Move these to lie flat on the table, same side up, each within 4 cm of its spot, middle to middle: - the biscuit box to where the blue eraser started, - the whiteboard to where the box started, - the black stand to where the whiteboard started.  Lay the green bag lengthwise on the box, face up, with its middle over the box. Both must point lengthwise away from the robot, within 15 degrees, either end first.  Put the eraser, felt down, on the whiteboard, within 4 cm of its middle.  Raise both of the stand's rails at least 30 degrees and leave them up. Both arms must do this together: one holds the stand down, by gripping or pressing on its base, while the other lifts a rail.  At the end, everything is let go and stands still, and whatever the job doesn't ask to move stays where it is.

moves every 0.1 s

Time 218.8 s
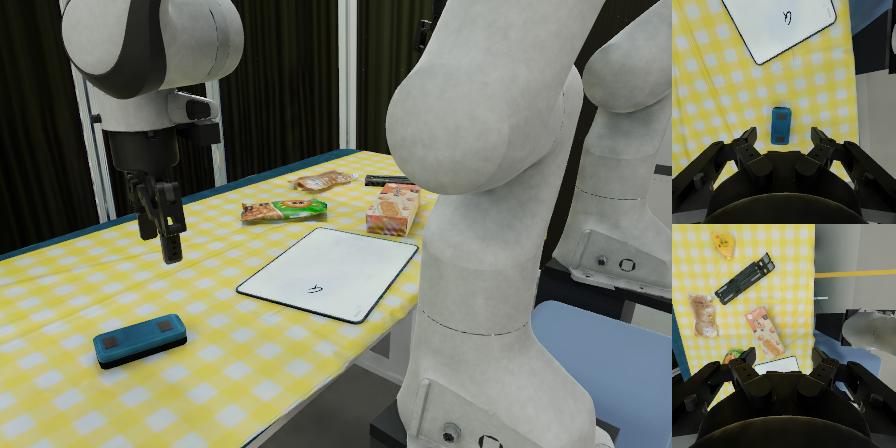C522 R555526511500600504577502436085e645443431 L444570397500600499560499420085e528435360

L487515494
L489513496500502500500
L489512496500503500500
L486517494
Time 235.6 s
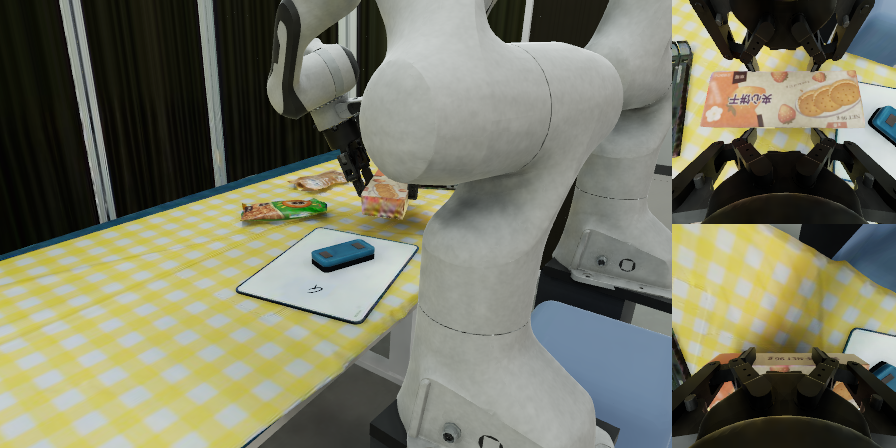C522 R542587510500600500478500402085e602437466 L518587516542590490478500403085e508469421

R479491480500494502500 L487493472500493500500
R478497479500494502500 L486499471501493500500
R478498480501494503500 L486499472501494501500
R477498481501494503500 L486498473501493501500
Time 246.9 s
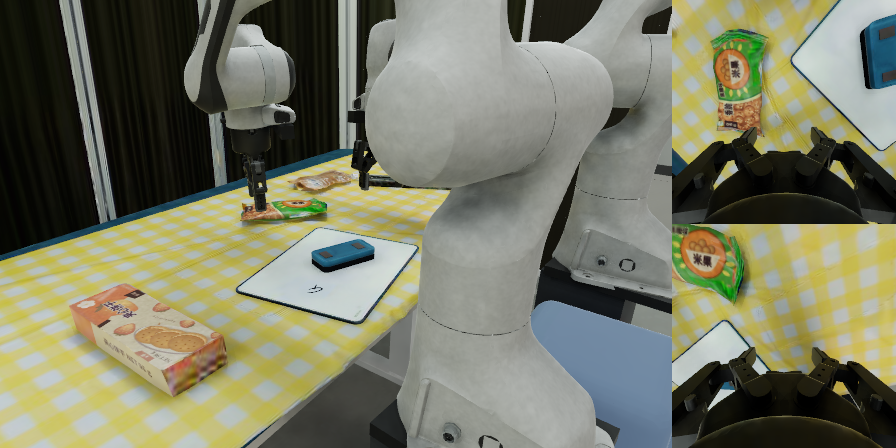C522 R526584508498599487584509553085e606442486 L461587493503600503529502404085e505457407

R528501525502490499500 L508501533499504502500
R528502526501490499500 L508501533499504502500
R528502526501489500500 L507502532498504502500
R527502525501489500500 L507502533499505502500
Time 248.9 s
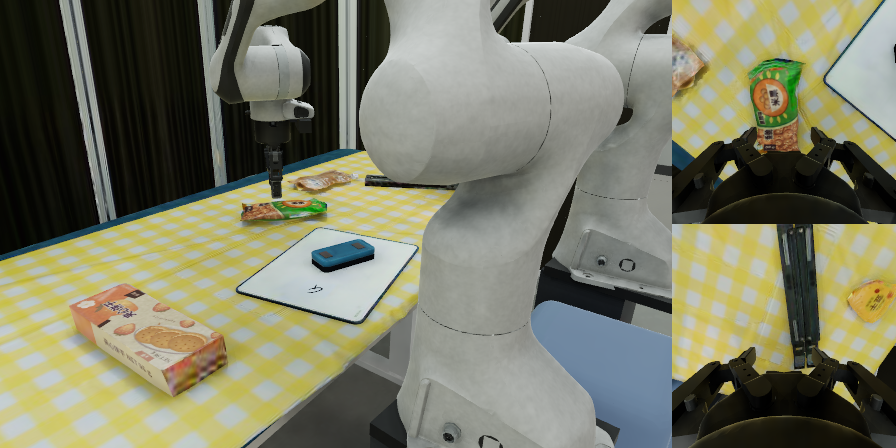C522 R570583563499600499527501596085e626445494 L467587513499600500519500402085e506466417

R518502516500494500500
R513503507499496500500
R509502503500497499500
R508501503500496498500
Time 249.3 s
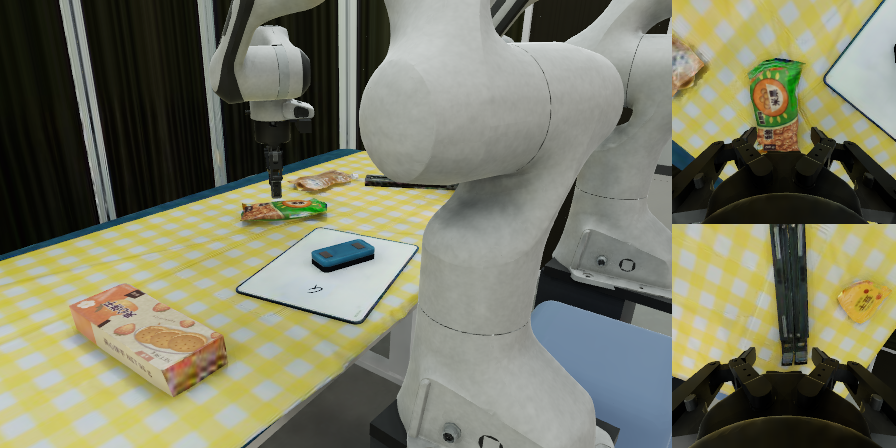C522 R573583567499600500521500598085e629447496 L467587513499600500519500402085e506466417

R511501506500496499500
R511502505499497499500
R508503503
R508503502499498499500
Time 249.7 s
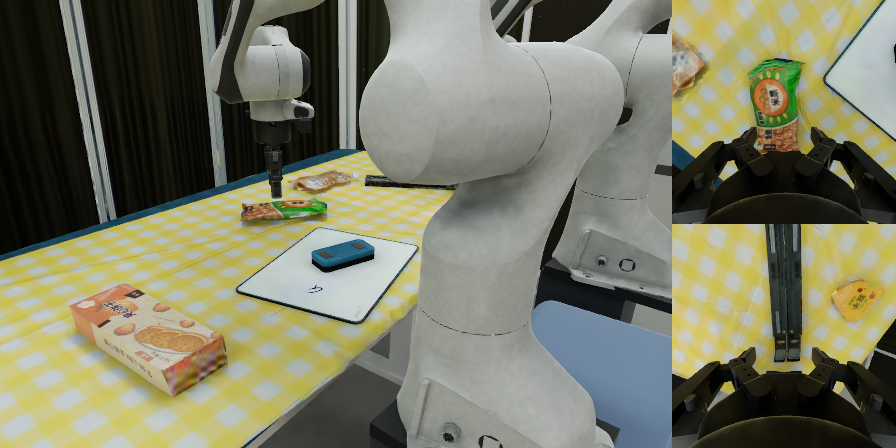C522 R576583571499600500518500598085e630447497 L467587513499600500519500402085e506466417

R508502502500497499500
R508502502500497499500
R506502501
R504502499
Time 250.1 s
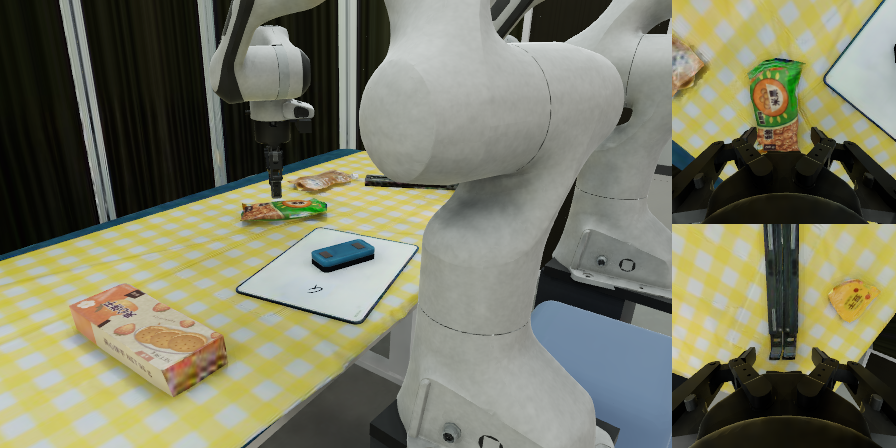C522 R577583572499600501515499599085e631448498 L467587513499600500519500402085e506466418

R504503497
R504502497
R504502497
R503502497
R503502497
R504502497
R504502497
R503502497
R503502497
R504502497
R503502497
R503502497
R505513497 L499509506500497500500
R506523496 L499518511500494500500
R505530497 L499526512500496499500
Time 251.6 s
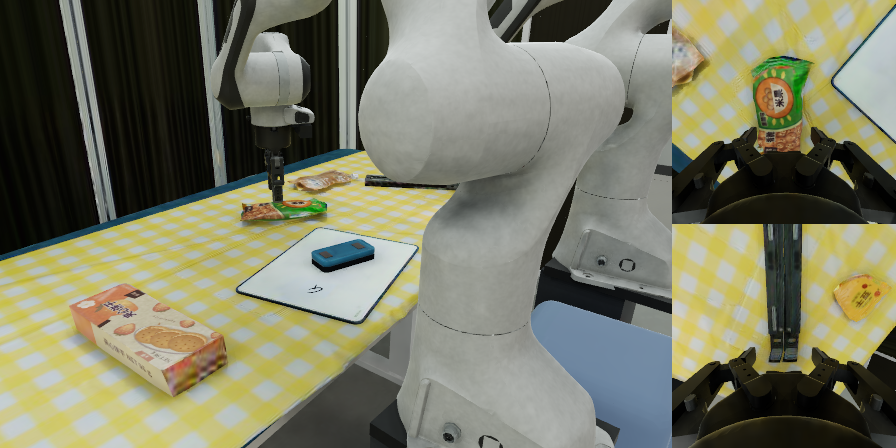C522 R578589572499600500515500599085e632450501 L467592515499600500524500403085e506469420

R504525498 L500524507
R504515499499499499500 L499514503
R503513498 L499507502
R503513499 L500505501
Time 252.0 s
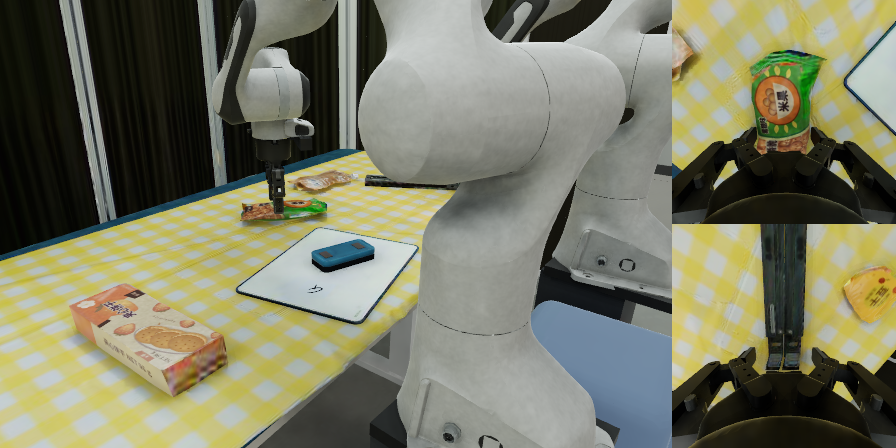C522 R578595572499600500514500599085e633454506 L466598516500600500524500403085e504474422

R503514498 L500505501
R503511498 L500505501
R504509498 L500504501
R503506498 L499503501
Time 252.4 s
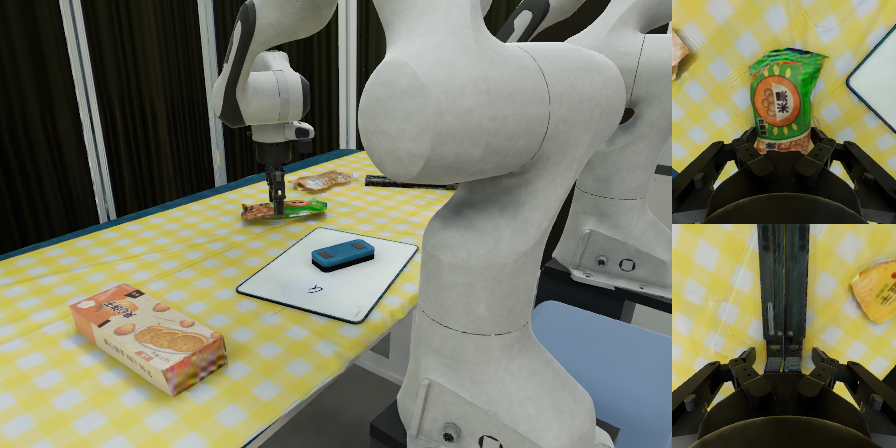C522 R579599572499600500514500599085e633456508 L467599516500600500524500403085e504474423

R502506498 L499505501
R503505498 L500507501
R503507498 L500509500
R503505497 L500506501
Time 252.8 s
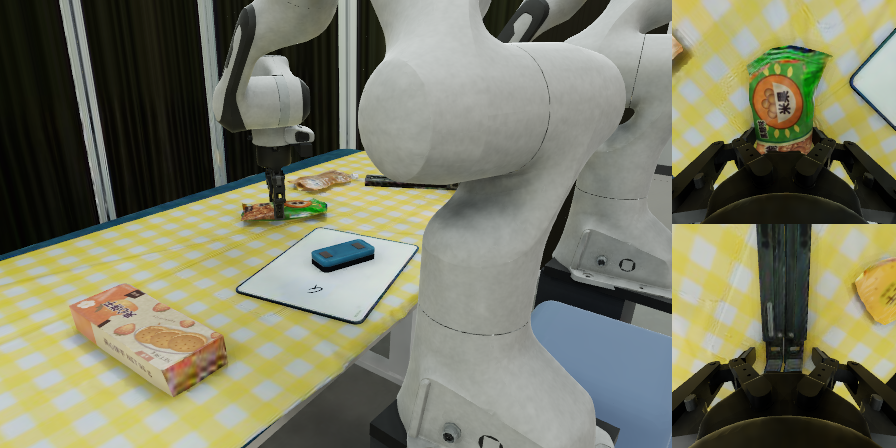C522 R579601572499600500514500599085e633457509 L467601516500600500524500403085e504475423

R503503498 L499503501
R503501498500500499460 L499501501500500500460
R503501498500500499460 L499501500500500500460
R503501497499500499460 L500501500500500500460
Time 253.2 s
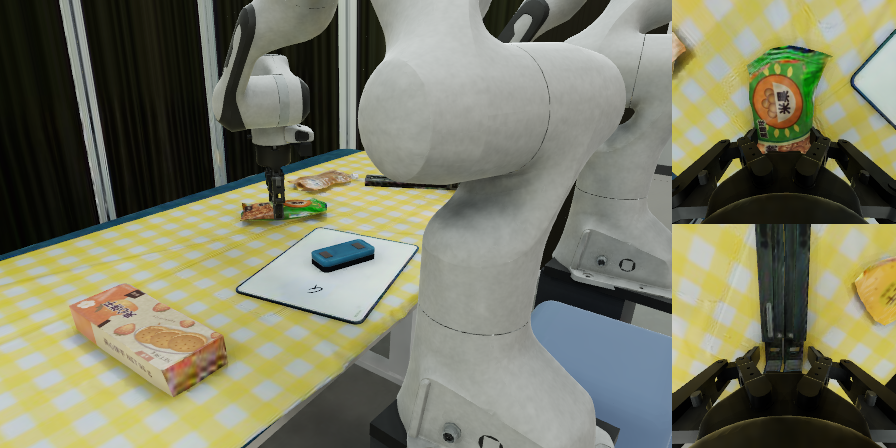C522 R578601572499600500515500599069e632457510 L466601517500600501524501403075e504475423

R503501497499500499460 L500504499499500500460
R503501497499500499460 L501504499499500500460
R503501497499500499460 L501503499499500500460
R503501497499500499460 L500503499
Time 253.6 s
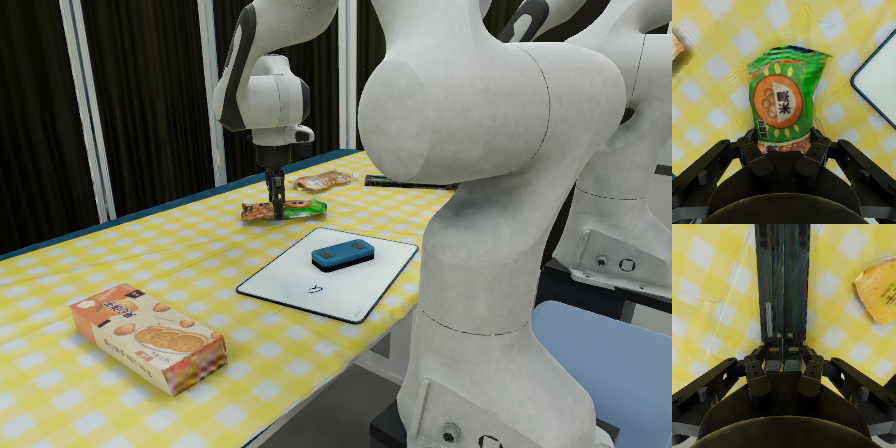C522 R578601572499600500515500599057e632457510 L466601517499600500524500403075e504476424

R503501497499500499460 L500503499
R503501497 L500503500
R503501497 L500503500
R503501497 L500503500
R503501497 L500503500
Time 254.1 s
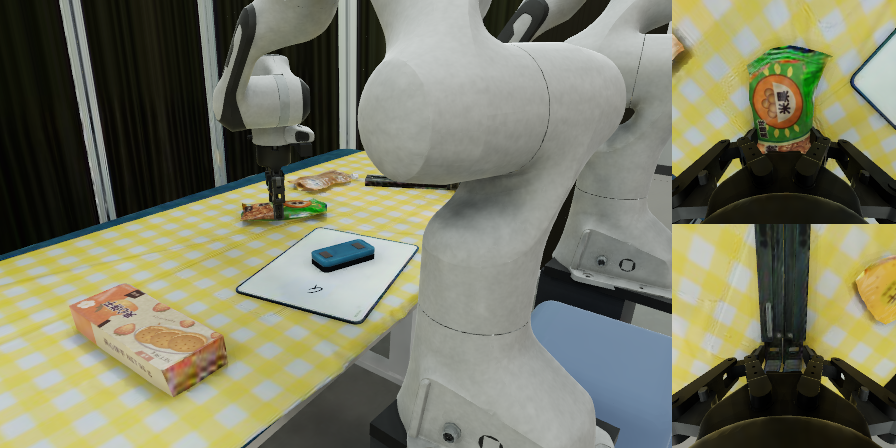C522 R579601572499600499515501599057e632457509 L466601517499600500524500403075e504476424

R502501498 L500503500
R502501498 L500503500
R501501499 L500503500
R501501499 L500503500
R501501499 L500503500
R501501499 L500503500
R501501499 L500503500
L500503500
L500503500
L500503500
L500503500
L500503500
L500503500
L500481497
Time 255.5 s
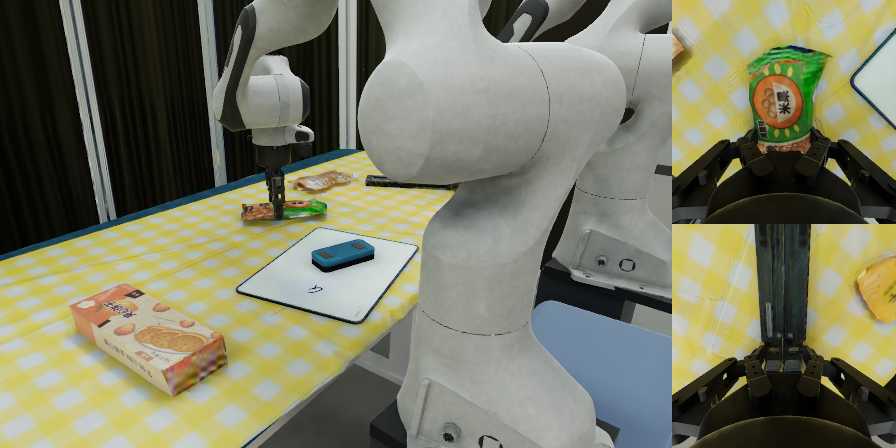C522 R579601571500600499515501599057e632457509 L466601517500600500524500403075e504475423

L499458495
L497456485500493500490
L496472476500487499490
L495499469501485499490
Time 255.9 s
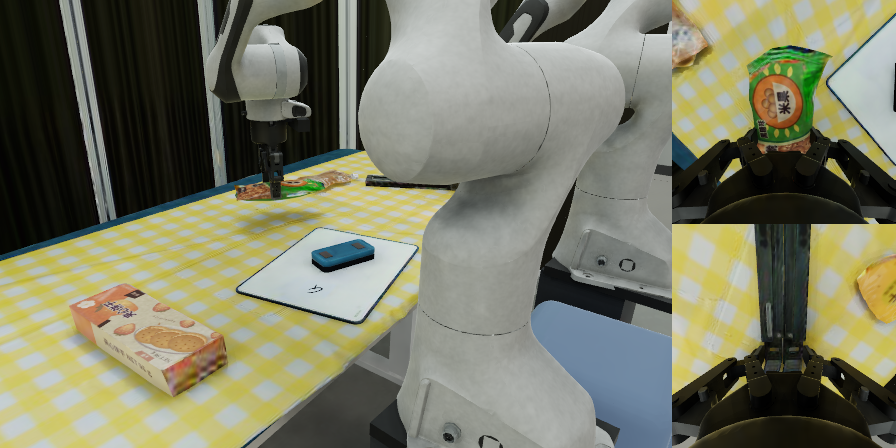C522 R579601571500600499515501599057e632457509 L465588510500600499537499407075e507465417

L494501468501484500490
L494494467501483500490
L495493467500483500490
L494496467501484500490
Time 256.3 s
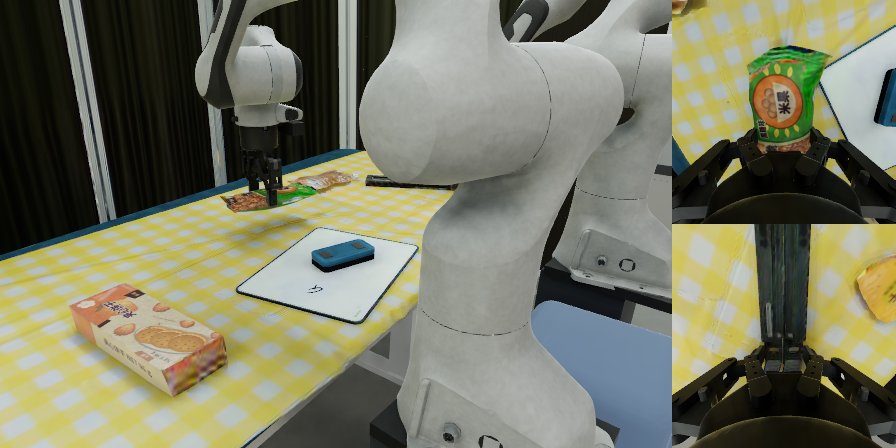C522 R579601571500600499515501599057e632457509 L462587496500600499559500419075e508458410

L494498467501484500490
L494496467501484500490
L494496467500484500490
L494496468500484500490
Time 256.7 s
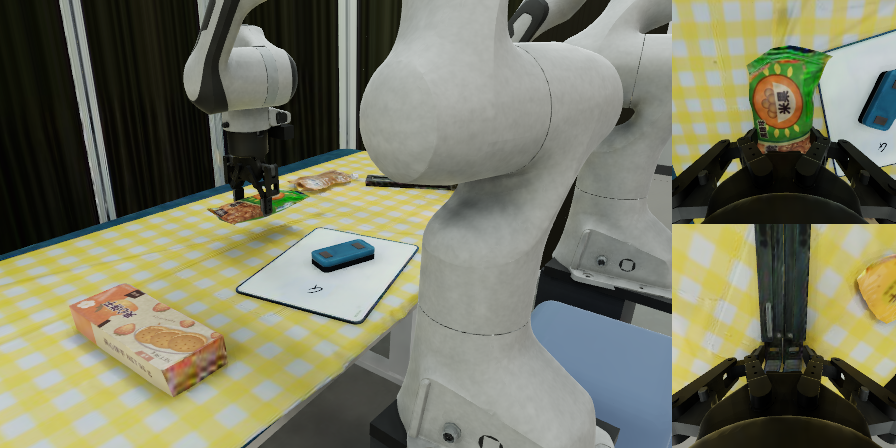C522 R579601571500600499515501599057e632457509 L459587482500600499577500436075e510453404

L494496468501484500490
L493496468501484500490
L493496467501484500490
L494496468500484500490
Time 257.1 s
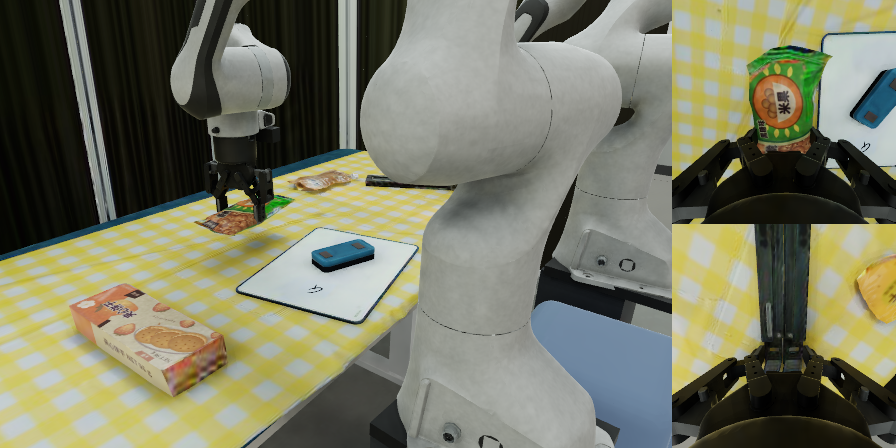C522 R579601571500600499515501599057e632457509 L456586470500600499589500455075e511449399

L495496468500483500490
L494496468500483500490
L493497467501484501490
L493497467501484501490
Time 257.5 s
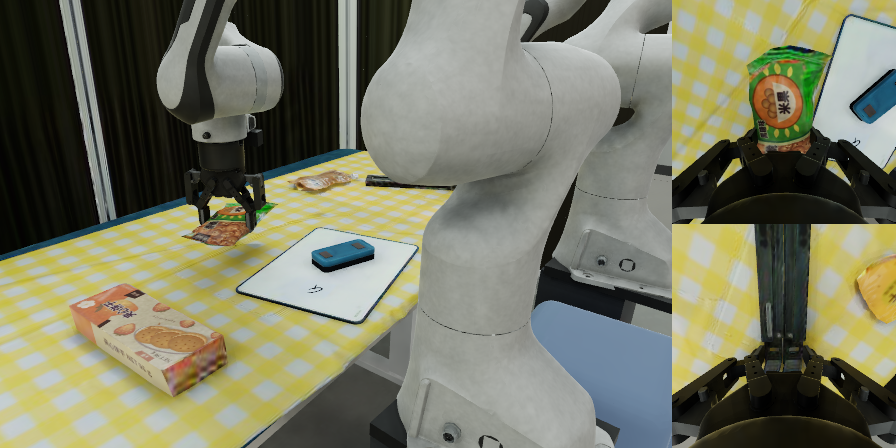C522 R579601571500600499515501599057e632457509 L452585454500600499598500482075e513445392

L495497468501484500490
L495496469500484500490
L493496468500484500490
L493497467500484500490
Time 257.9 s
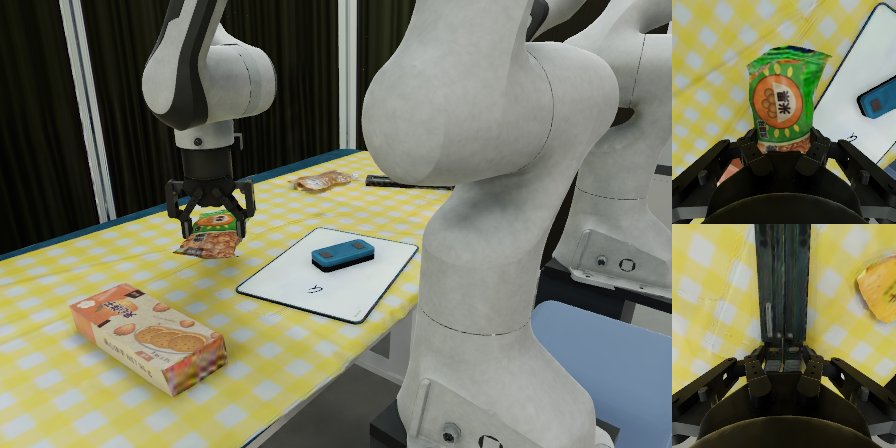C522 R579601571500600499515501599057e632457509 L450585442500600499600500504075e514443387

L493497467501484500490
L494496468501484500490
L495496469501484500490
L494496468500484500490
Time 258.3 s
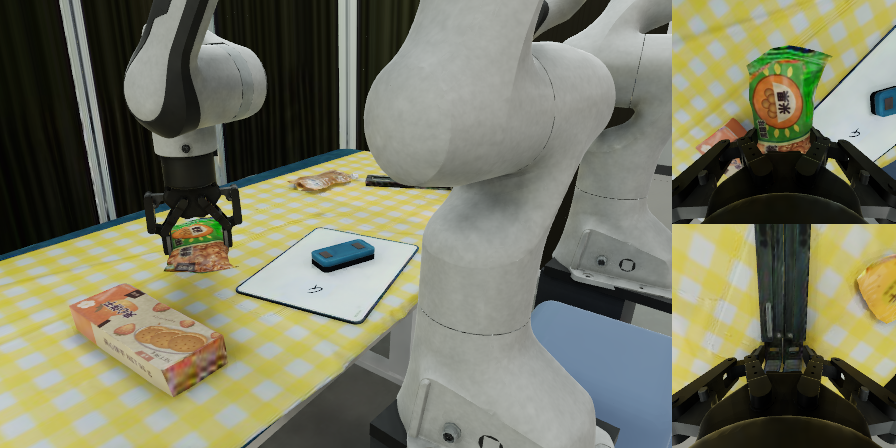C522 R579601571500600499515501599057e632457509 L447584426501600499595500531075e515440380

L493497468500484501490
L493497468500484501490
L494497468500484501490
L493497467500484500490
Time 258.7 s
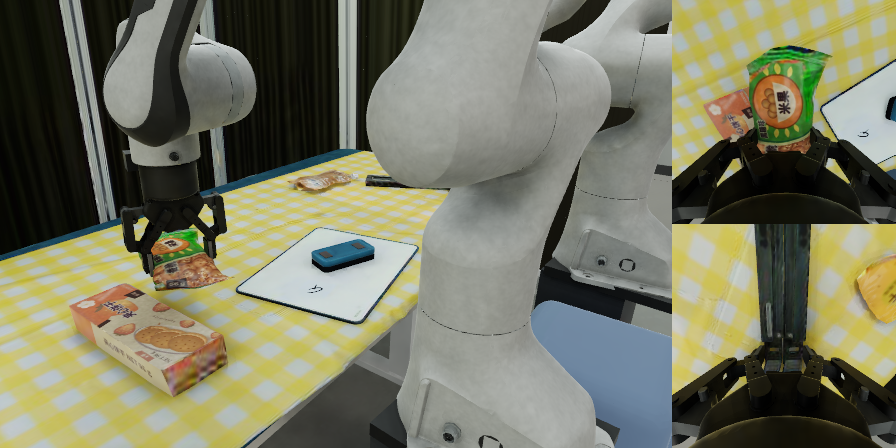C522 R579601571500600499515501599057e632457509 L444583413500600499584500554075e516439375

L493497468500484500490
L493497468500484500490
L494497468500484500490
L494498471500484500490
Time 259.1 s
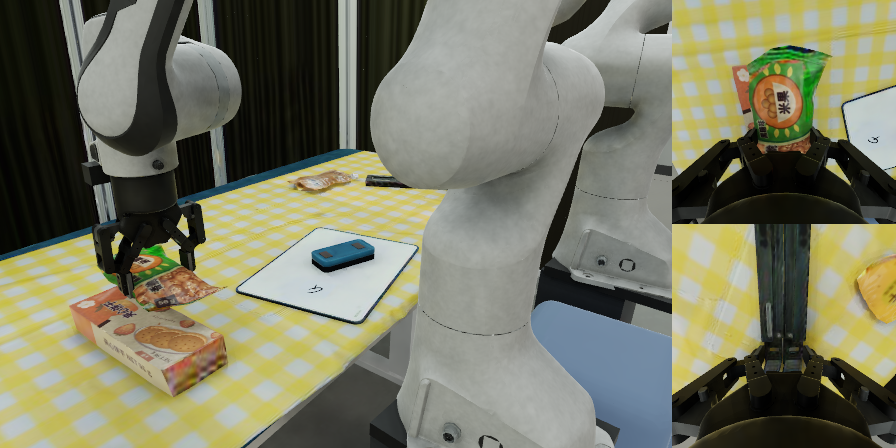C522 R579601571500600499515501599057e632457509 L441583399501600499568500573075e516438370

L495500475500486500490
L497500485500490501490
L499506493501496501490
L500510497
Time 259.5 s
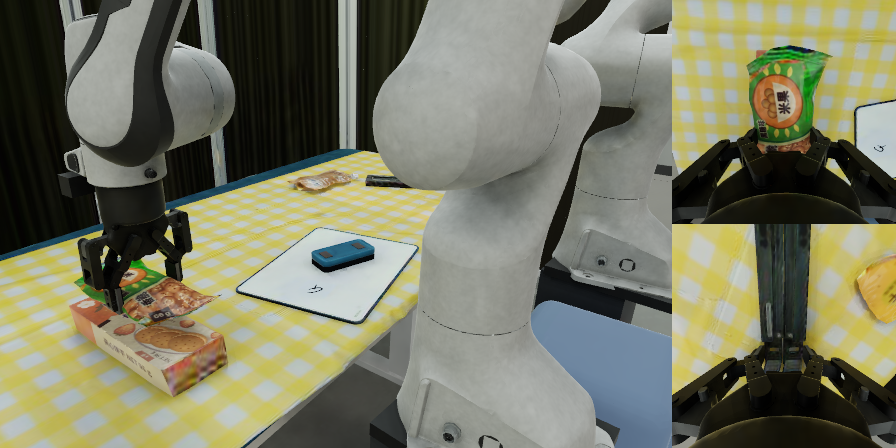C522 R579601571500600499515501599057e632457509 L440583393500600499559501581075e516438368

L500512498
L498509499
L499506500
L499506499
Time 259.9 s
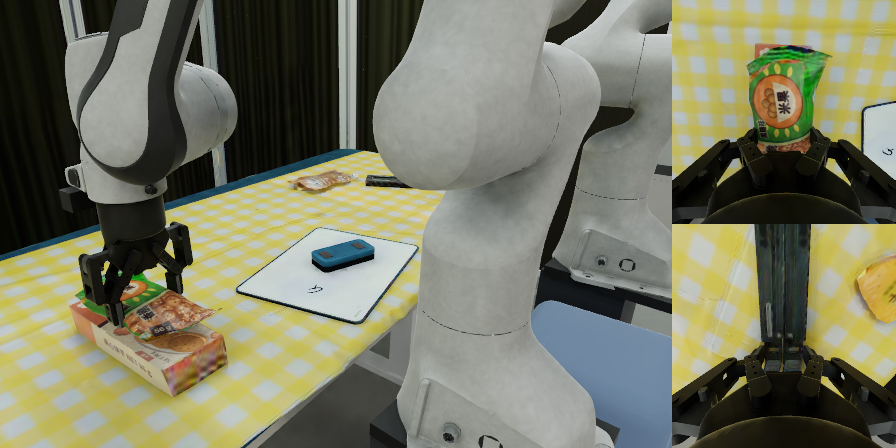C522 R579601571500600499515501599057e632457509 L440588392500600499559501581075e512439372

L499505499
L499505500
L499506501
L500504501
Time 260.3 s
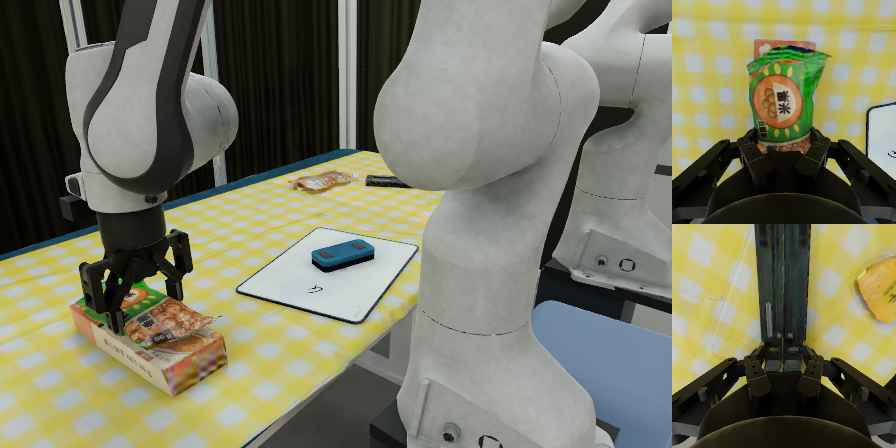C522 R579601571500600499515501599057e632457509 L439591391500600499559500581075e511440374

hold
hold
hold
hold
hold
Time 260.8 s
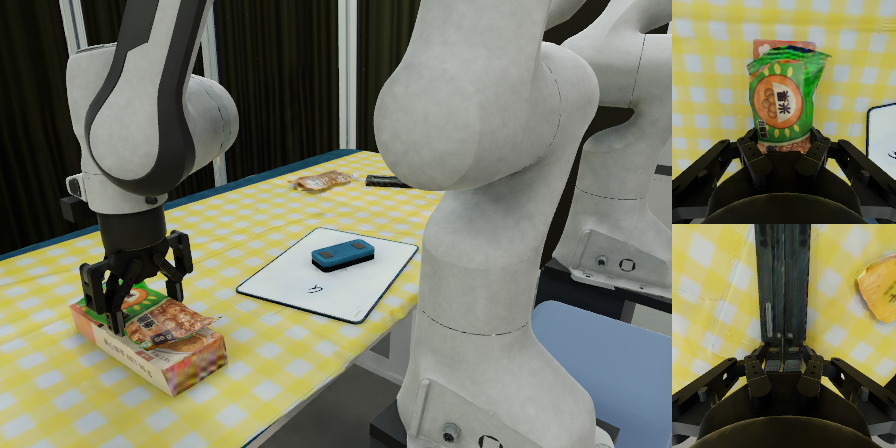C522 R579601571500600499515501599057e632457509 L439591391500600499559500581075e510440374

hold
hold
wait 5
L500499500500500500514
L500499500500500500510
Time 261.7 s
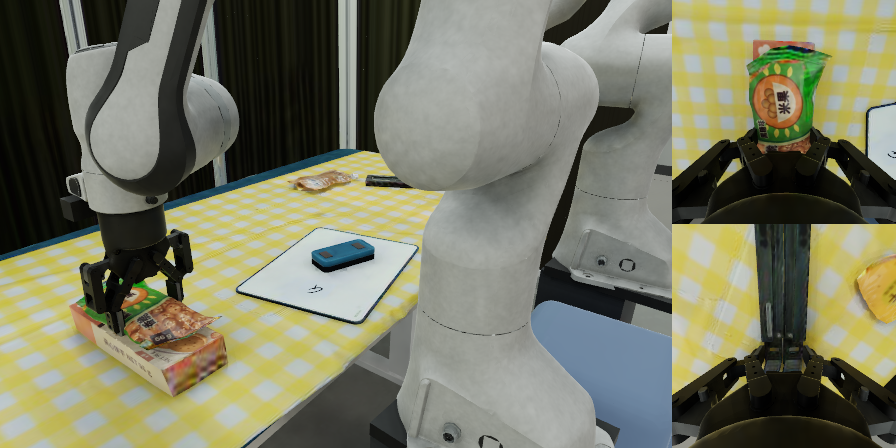C522 R579601571500600499515501599057e632457509 L439590392500600500559500581078e511440374

L500495500500500500510
L500492500
L500490499
L500491499
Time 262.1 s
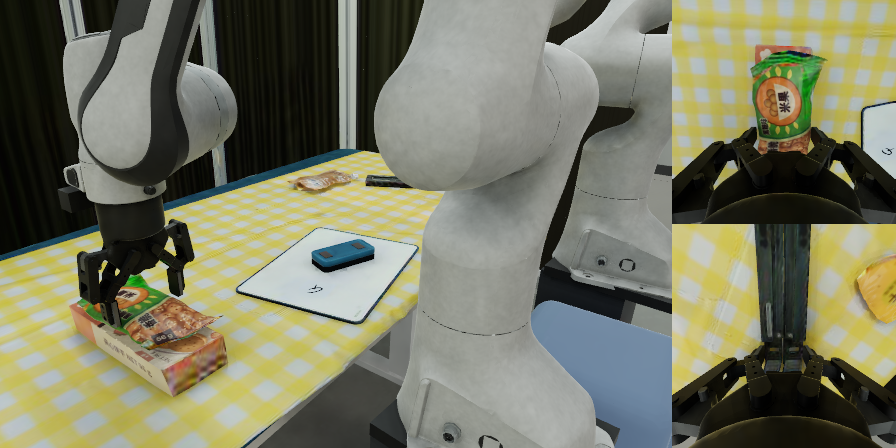C522 R579601571500600499515501599057e632457509 L439587392500600500559500581085e514439371

L500484499
L500475500
L501481499
L501494498
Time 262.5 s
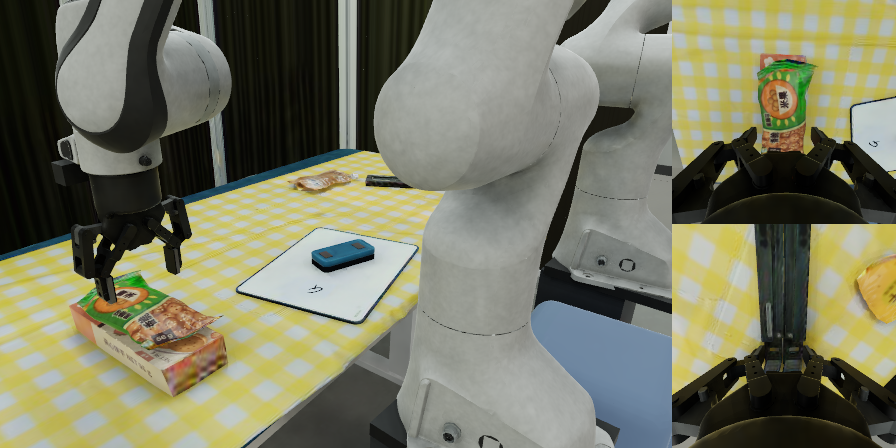C522 R579601571500600499515501599057e632457509 L439580392500600500559500581085e519437365

L500505499
L499503501
hold
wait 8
L507500505499508500500
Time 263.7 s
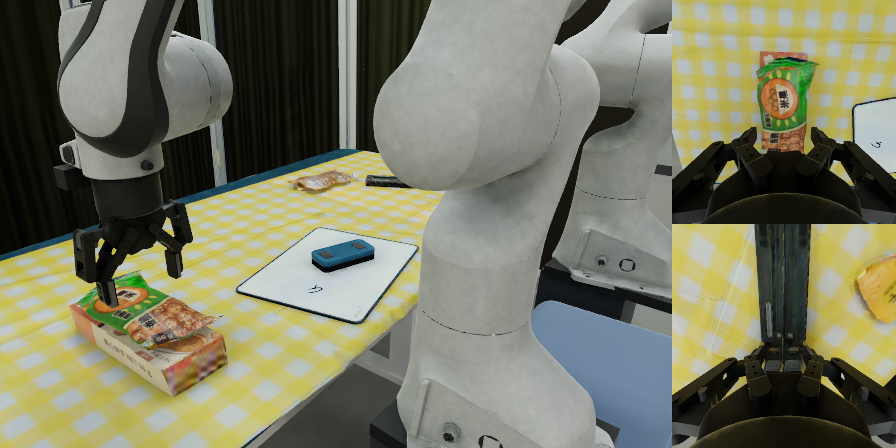C522 R579601571500600499515501599057e632457509 L440581392500600499561500579085e519437365

L514501510499516500500
L520500513500519500500
L519500511501519500500
L518500510501519500500
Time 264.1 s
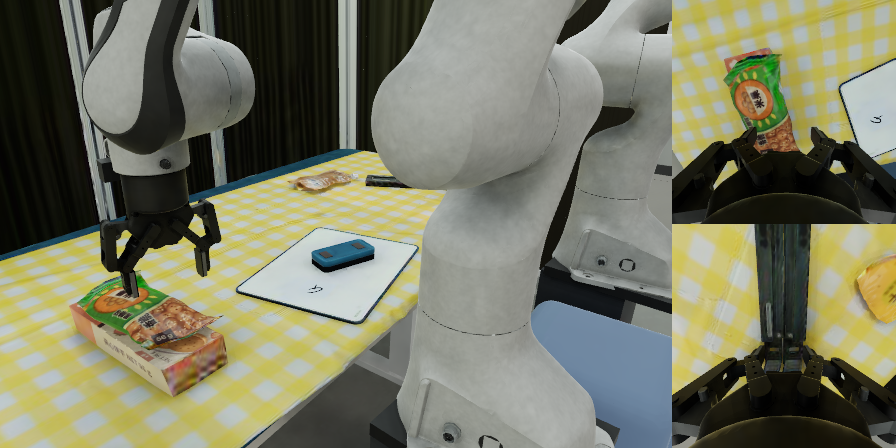C522 R579601571500600499515501599057e632457509 L447581397500600499580500560085e521436364

L518500512500519500500
L518500512500519500500
L518500511500519500500
L518500511501519500500
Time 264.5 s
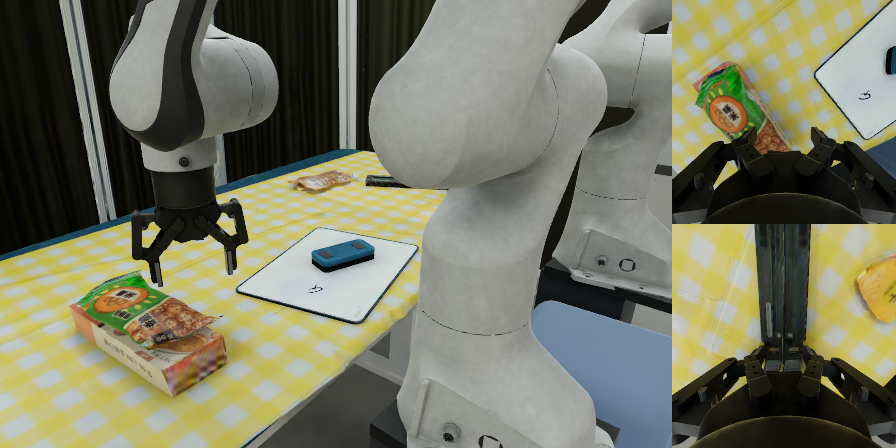C522 R579601571500600499515501599057e632457509 L454582402500600499594500534085e524436363

L519500511501519500500
L519500511500518500500
L518501511500518500500
L518500512500519500500
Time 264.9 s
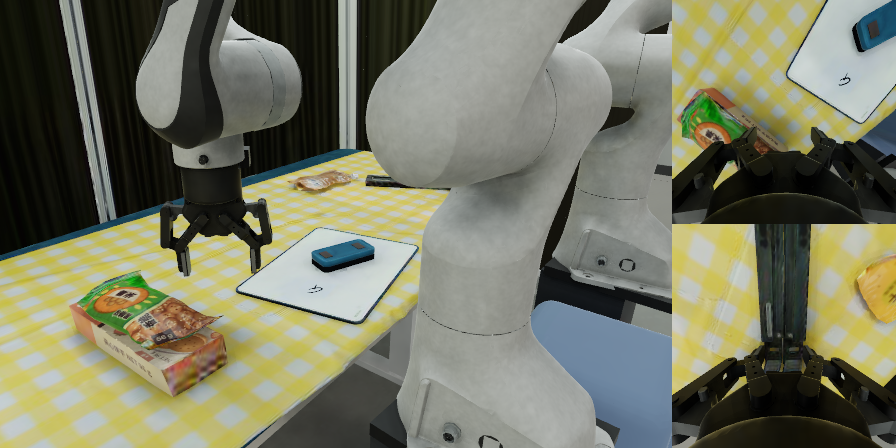C522 R579601571500600499515501599057e632457509 L461582407500600499599500510085e526436362

L518500512501519500500
L518500511501519500500
L518501511500519500500
L517502510500519500500
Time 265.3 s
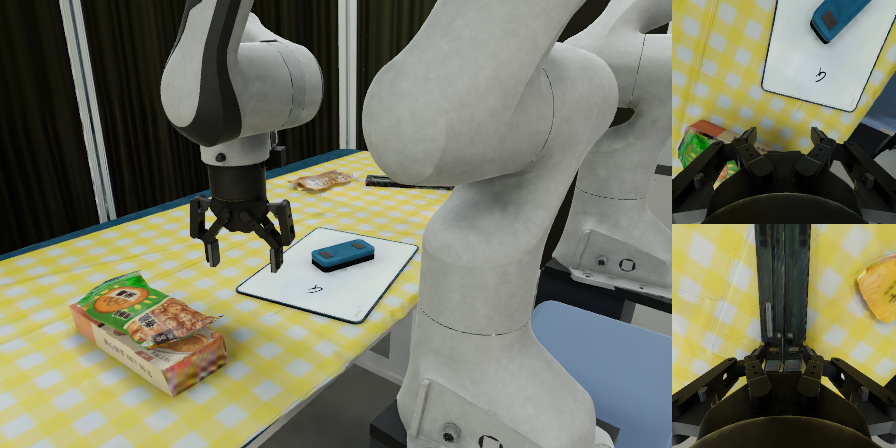C522 R579601571500600499515501599057e632457509 L469583412500600499597500477085e527435361

L516503510500519500500
L513510508501515500500
L512517508501511500500
L507526505500506500500
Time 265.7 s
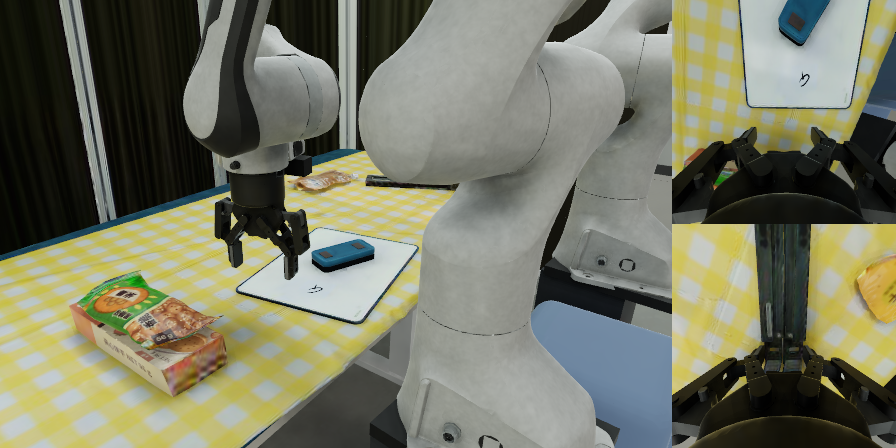C522 R579601571500600499515501599057e632457509 L475588416500600499591500458085e525436366

L503528502
L499522501
L499517501
L500513501
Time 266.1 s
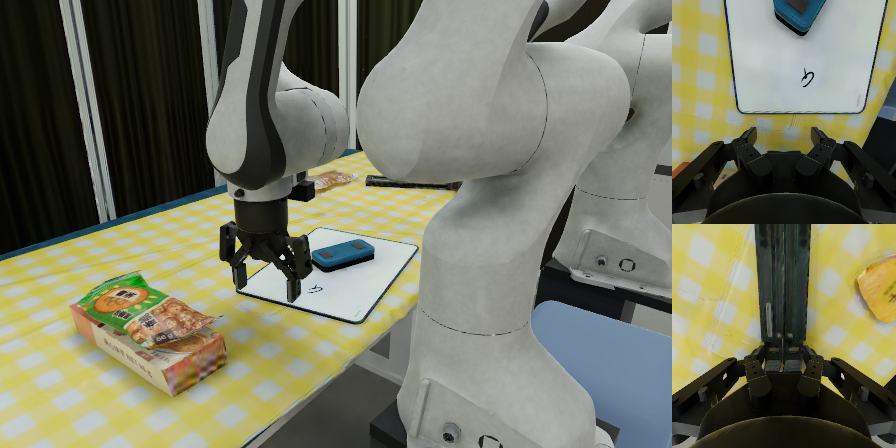C522 R579601571500600499515501599057e632457509 L475597416500600499591500458085e520439379

L500513500
L500511501
L499509501
L500507500
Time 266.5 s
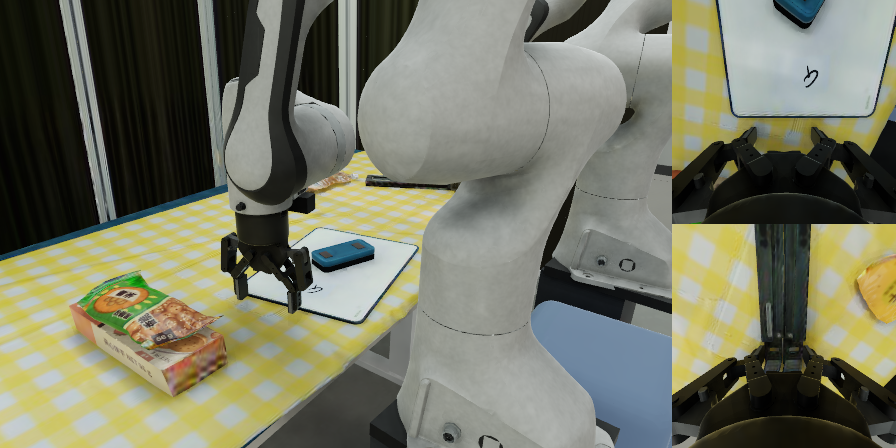C522 R579601571500600499515501599057e632457509 L475601416500600499591500458085e517441385

L500506500
L500504500
L500503501
L500503500
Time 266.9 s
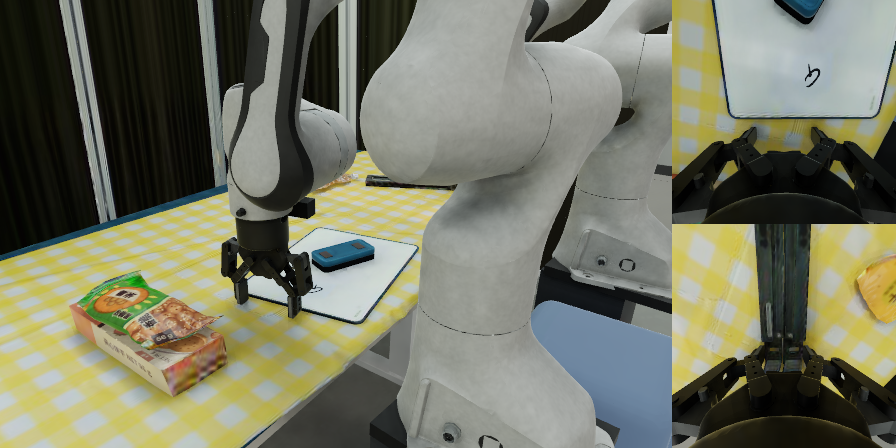C522 R579601571500600499515501599057e632457509 L475603416500600499591500458085e516442387

L500503500
L499503500
L499503501
L500502500
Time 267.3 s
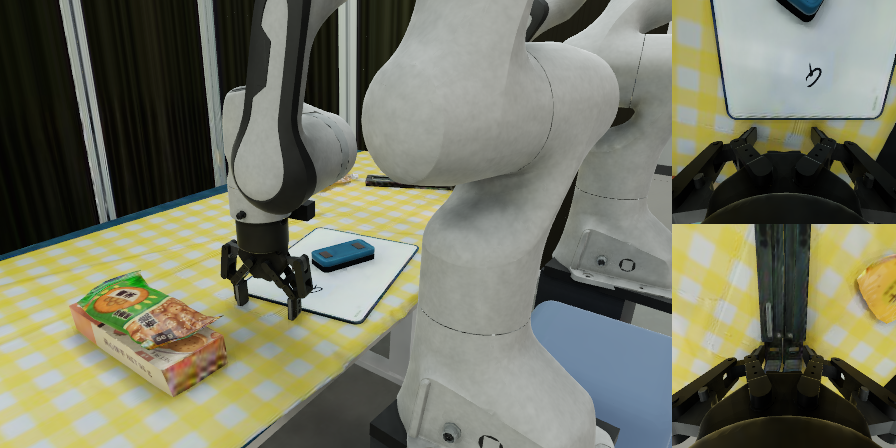C522 R579601571500600499515501599057e632457509 L475604416500600499591500458085e515443388

hold
hold
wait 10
R501491499 L500500500
R501481499 L500497500
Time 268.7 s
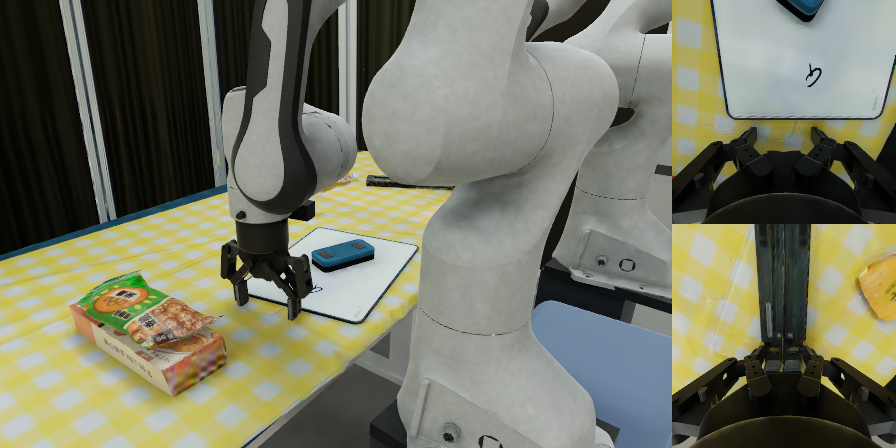C522 R580600571500600498515502599057e632456508 L475603416500600499591500458085e515443388

R499471501 L501498502
R497469503 L503498504
R498472501 L504500507
R499473501 L505500509
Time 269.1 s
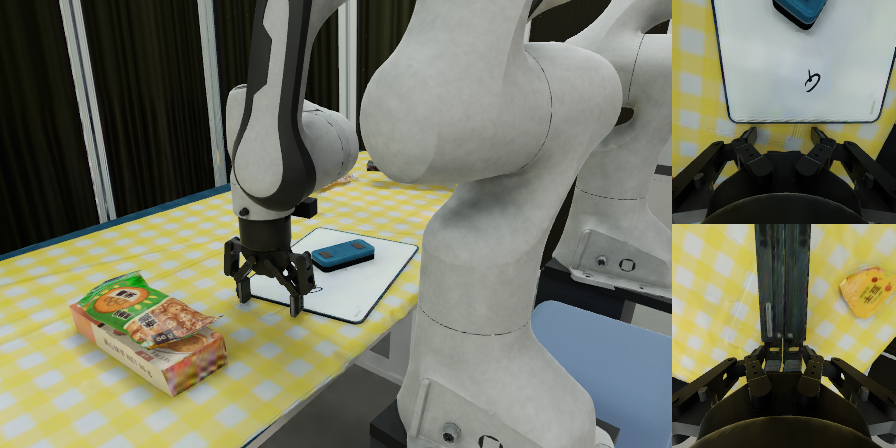C522 R580589571500600499515501599057e631450501 L476603418500600499591500458085e516443388

R499483501 L505500512
R497493501 L507500513
R497500501 L508500516
R498499504 L507501516
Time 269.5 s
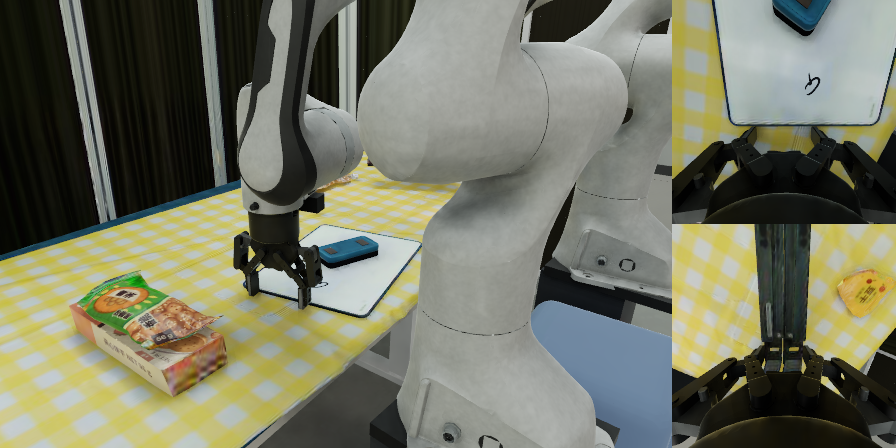C522 R580586570500600498515502599057e631448498 L479603424500600499591500458085e517443390

R498498504 L507501516
R497498504 L507500515
R497498504 L508500516
R497498504 L507500516
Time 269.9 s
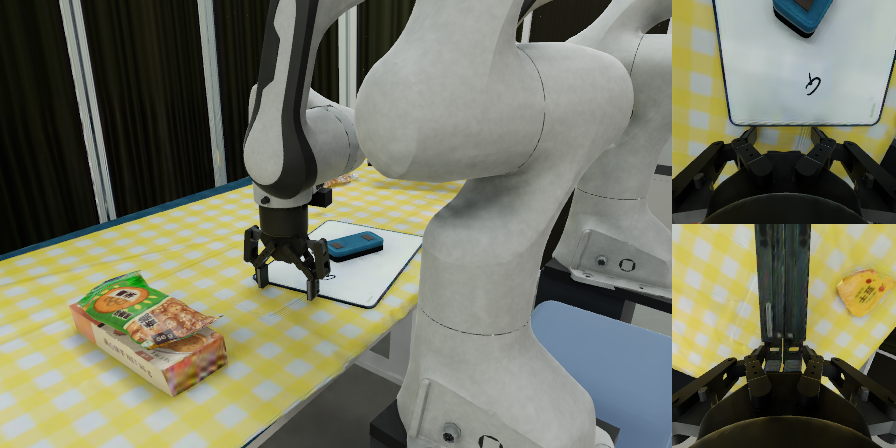C522 R580586570500600498515502599057e631448498 L481603430500600499591500458085e519443393

R497498504 L507500516500501500500
R497498504 L507500516
R498499502 L507500515
L507500515
